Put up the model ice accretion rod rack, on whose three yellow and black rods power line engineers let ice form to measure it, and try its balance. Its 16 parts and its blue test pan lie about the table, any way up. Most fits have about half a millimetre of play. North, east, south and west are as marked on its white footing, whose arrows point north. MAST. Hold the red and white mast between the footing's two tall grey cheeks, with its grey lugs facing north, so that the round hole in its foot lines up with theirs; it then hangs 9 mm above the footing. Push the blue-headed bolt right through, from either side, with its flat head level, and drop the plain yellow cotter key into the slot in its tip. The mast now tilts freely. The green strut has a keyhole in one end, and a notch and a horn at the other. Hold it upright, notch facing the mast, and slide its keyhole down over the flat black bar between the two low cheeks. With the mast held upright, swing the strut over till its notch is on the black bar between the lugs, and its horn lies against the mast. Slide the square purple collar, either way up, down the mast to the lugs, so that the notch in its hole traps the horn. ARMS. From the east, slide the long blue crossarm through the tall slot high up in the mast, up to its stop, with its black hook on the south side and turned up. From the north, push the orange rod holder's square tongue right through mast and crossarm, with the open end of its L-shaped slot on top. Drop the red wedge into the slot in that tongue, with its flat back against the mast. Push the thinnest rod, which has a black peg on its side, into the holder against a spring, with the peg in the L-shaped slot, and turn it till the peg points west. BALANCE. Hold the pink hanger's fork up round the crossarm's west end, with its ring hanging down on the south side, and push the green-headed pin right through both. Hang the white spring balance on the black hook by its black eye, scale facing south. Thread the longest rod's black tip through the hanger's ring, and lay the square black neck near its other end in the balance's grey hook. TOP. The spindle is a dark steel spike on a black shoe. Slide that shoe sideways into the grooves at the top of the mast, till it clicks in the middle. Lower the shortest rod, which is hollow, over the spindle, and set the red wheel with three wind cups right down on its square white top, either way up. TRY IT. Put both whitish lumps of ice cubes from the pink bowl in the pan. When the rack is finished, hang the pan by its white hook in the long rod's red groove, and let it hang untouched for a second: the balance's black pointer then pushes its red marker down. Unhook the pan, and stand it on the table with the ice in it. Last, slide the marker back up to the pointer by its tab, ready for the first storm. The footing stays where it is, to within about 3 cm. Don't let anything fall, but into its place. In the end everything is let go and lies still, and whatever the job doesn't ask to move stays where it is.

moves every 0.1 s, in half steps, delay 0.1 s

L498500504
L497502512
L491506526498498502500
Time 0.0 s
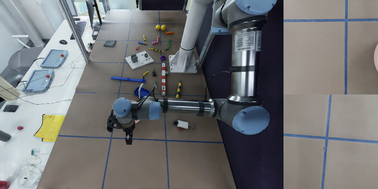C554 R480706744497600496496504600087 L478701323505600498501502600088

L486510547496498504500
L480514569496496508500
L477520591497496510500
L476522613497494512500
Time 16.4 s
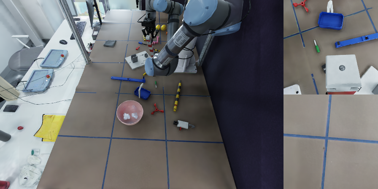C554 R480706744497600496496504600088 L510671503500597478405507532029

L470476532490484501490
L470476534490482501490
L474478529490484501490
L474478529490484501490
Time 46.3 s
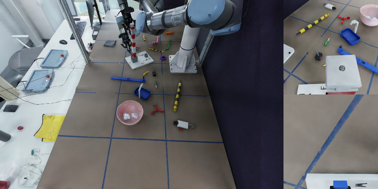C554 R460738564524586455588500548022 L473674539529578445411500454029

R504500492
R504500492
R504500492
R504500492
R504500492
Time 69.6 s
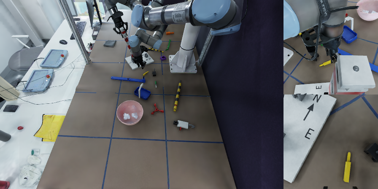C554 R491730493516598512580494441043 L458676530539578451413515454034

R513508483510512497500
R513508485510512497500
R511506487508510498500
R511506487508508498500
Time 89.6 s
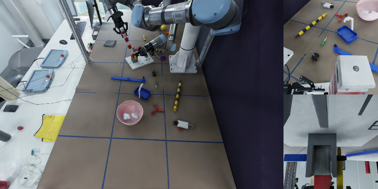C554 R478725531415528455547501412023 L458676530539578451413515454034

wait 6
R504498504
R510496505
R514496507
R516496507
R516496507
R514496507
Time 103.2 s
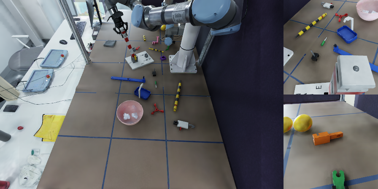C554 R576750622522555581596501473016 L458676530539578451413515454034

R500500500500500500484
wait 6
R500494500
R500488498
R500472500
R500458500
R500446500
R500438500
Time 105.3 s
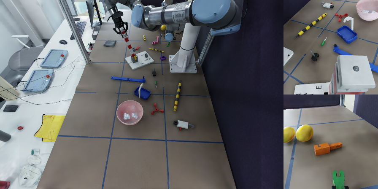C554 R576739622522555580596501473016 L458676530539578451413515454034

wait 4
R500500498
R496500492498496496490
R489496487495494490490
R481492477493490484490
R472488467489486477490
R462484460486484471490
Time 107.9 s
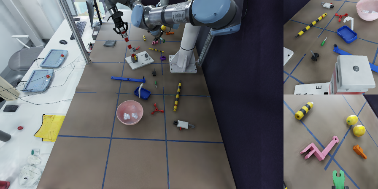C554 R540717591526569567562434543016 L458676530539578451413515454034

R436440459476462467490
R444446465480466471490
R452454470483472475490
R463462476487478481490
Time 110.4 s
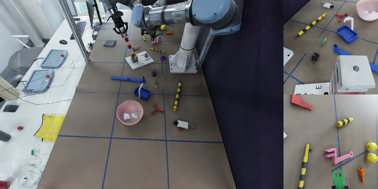C554 R525708581521575563511434574016 L458676530539578451413515454034

R472532467482428465490
R470534466482422463490
R468534462484418461490
R468534460484414459490
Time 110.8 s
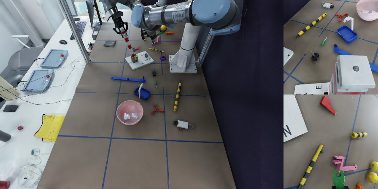C554 R522711578514577562480441578016 L458676530539578451413515454034

R468534458486412459490
R468536456488408459490
R468536454490406458490
R467534452492406458490
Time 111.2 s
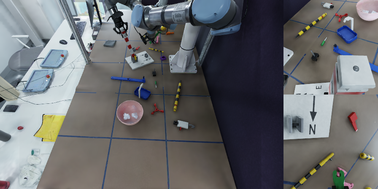C554 R518715573505579561444452568016 L458676530539578451413515454034

R467534450494404458490
R467532448496406460490
R469532448496406460490
R471530447498408462490
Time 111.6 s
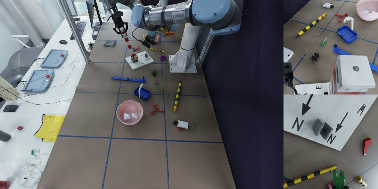C554 R514719567495581558415466541016 L458676530539578451413515454034

R473528447500410464490
R473526449502414468490
R475524451504418470490
R478522453505422472490
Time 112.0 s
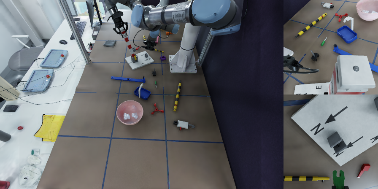C554 R510723561487583555402480506016 L458676530539578451413515454034

R482520457505428476490
R484518459507434478490
R486516463507440480490
R488514467507448484490
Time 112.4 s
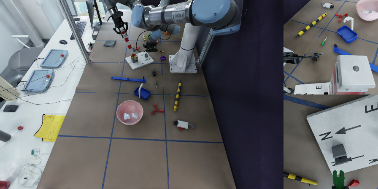C554 R507725556480583551403491476016 L458676530539578451413515454034

R491512472505456486490
R493508476503466490490
R495506482504476492490
R497504488502484494490
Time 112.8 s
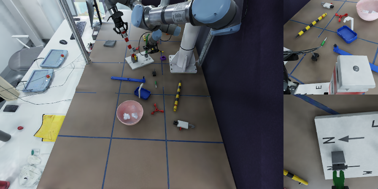C554 R506727553475584549409497458016 L458676530539578451413515454034

R500504492502490496490
R502502496
hold
hold
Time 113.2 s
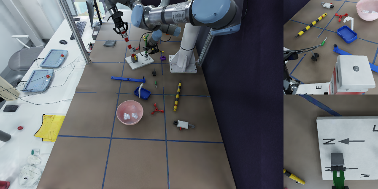C554 R505727552474584548411500454016 L458676530539578451413515454034

hold
hold
hold
hold
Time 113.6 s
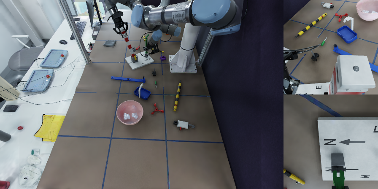C554 R506727552474584548412500453016 L458676530539578451413515454034

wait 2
R500502500
R500504500
R500506500
R500506500
R500508502
R500510502
R500510502502500502490
R500510502
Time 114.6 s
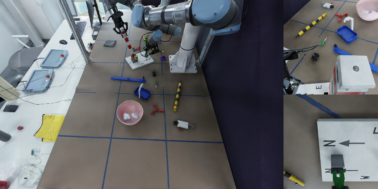C554 R506728551474584548412500453016 L458676530539578451413515454034

R500510502
R500510502
R500512502
R500512502
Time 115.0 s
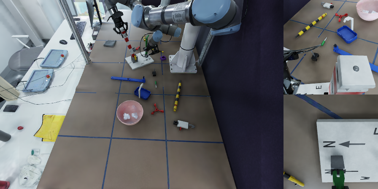C554 R506728551474584548412499453016 L458676530539578451413515454034

R500512502
R500512504
R500512504
R500512502
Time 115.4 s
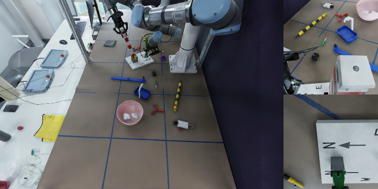C554 R506730551473583548412499453016 L458676530539578451413515454034

R500512502
R500512502
R500508502
R502508502
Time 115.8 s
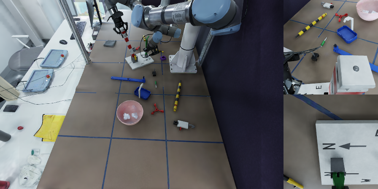C554 R505731551473583548412499453016 L458676530539578451413515454034

R502510502
R502510502
R500510502
R500510502
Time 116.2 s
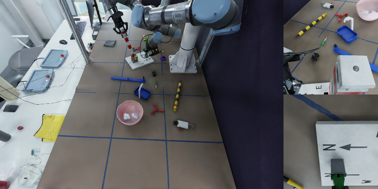C554 R506731551473583548412499453016 L458676530539578451413515454034

R500510502
R500510502
R500508502
R500508502
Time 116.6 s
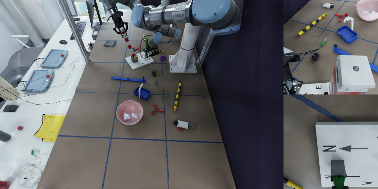C554 R506732552473583548412499453016 L458676530539578451413515454034

R500508502
R500508502
R500510502
R500510502
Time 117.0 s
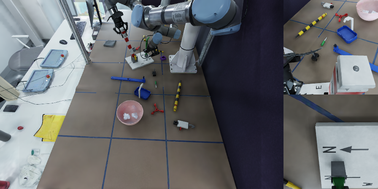C554 R506733552473583548412499453016 L458676530539578451413515454034

R500510502
R500510502
R500510502
R500510502
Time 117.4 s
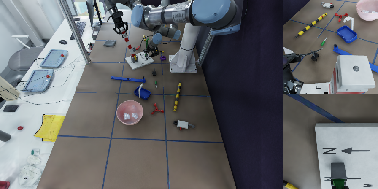C554 R506734552473583548412499453016 L458676530539578451413515454034

R500510502
R500508500
R500506500
R500504500
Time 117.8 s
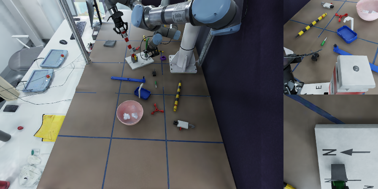C554 R506735552473583548412499453016 L458676530539578451413515454034

R500500500
hold
R500498500
R502496500
R502494502
R502494502
R502494500 L506498502498500502500
R500496500 L512498505
R500498500502500496490 L523494511496500506500
R498498500502500492490 L533496514496500506500
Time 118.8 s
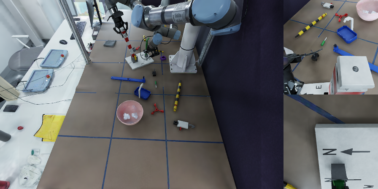C554 R506735552473583549412499453016 L458675531538578451413514454034

R498498500503500490490 L533496514496500506500
R494498500505500484490 L537496516496500508500
R494500498507500480490 L537496516494500508500
R494500498507502480490 L535496516494500508500
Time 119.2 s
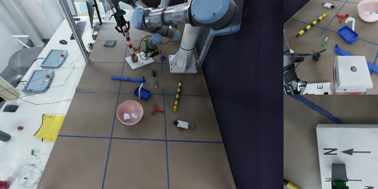C554 R506735551477584549412503453016 L462674532536579450412511453034

R492500498509502478490 L535496516494500508500
R492500498509502480490 L533498516496500508500
R492502498511500479490 L531498514496500506500
R494502500509500481490 L529498513496500506500
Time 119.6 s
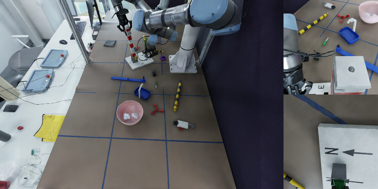C554 R505735551484584552412513454016 L466674535533579449412507453034

R494502500509500483490 L527500511496500506500
R494502500509500483490 L525500511496500506500
R496502500509500485490 L523500511
R496502500507500486490 L520500509
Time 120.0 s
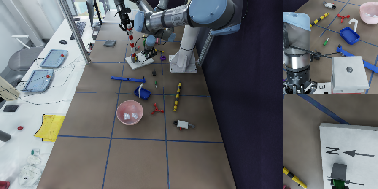C554 R504735551490583555414521454016 L469673536531579448412504453034

R496502500507500488490 L519502509498500504500
R496502500505500488490 L516502507
R498502502506500492490 L514502505
R498502502505500490490 L512502503498500502500
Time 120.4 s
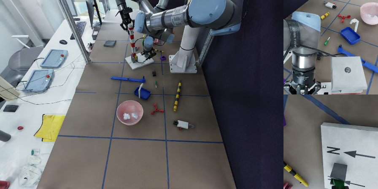C554 R504735550495582558415527455016 L471673537530579447412502453034

R496502500507502490490 L512502503
R496502500507502488490 L510502503498500502500
R496502500507502488490 L510502503
R496502500507500488490 L510502503
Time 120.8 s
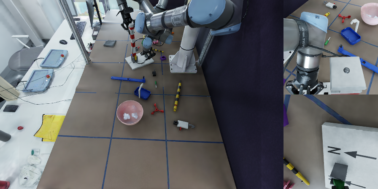C554 R503735550498580560416531456016 L473673538529579447412501453034

R496502500505500488490 L510502503498500502500
R496502500507500486490 L508502502
R496502500509500483490 L506502502
R496502500509500481490
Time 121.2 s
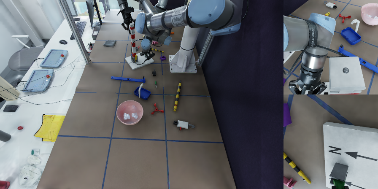C554 R503735550502579562418537456016 L474673538529579446412500453034

R496502500509500483490
R496502500509500483490
R496504500511500481490
R494504500511500481490
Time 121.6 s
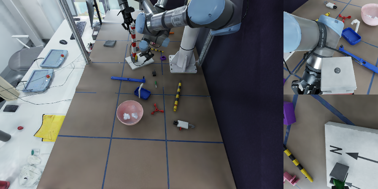C554 R503735550508576565421544458016 L474673539529579446412500453034

R496504500511500481490
R496502500509502481490
R496502500509502483490
R496502500507502488490
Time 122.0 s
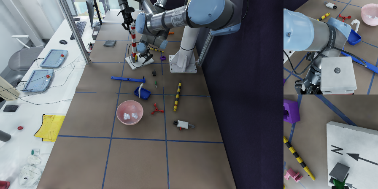C554 R502736550513572568424552460016 L474673539529579446412500453034

R498502500506500492490
R498500502504500494490
hold
hold
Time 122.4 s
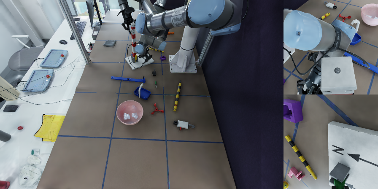C554 R502736549517570569427556461016 L474673539529579446412500453034

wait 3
R498500502
R498500502502500496490
R498502502504500492490
R498502500505500488490
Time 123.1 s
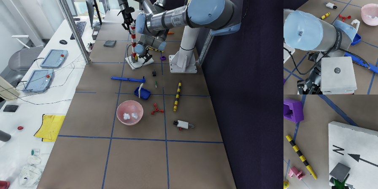C554 R502736549517570569427557461016 L474673539529579446412500453034

R496502500507500484490
R496504500509502481490
R496504500509502481490
R496504500509500481490
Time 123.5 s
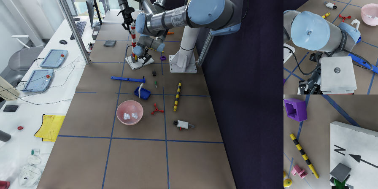C554 R502736549522567571431562463017 L474673539529579446412500453034

R500500500500500500490
R500500500500500500490
R500498500
hold
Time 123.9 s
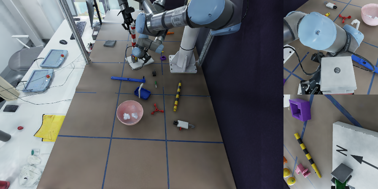C554 R502736549525564573433565465018 L474673539529579446412500453034

hold
hold
hold
R498500500
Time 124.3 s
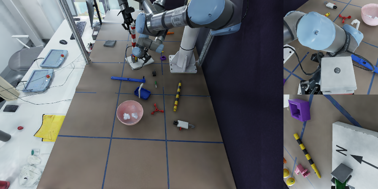C554 R502736549524565572433565464018 L474673539529579446412500453034

R498502500502500498490
R496502500
R496504500502500496490
R494506500502498494490
R494506500502498494490
R492508500502498494490
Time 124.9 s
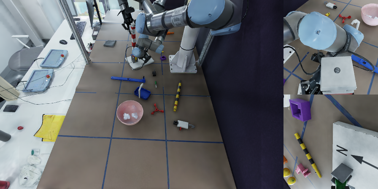C554 R502736549525564573434566465018 L474673539529579446412500453034

R500500500500500500490
hold
R502498500
hold
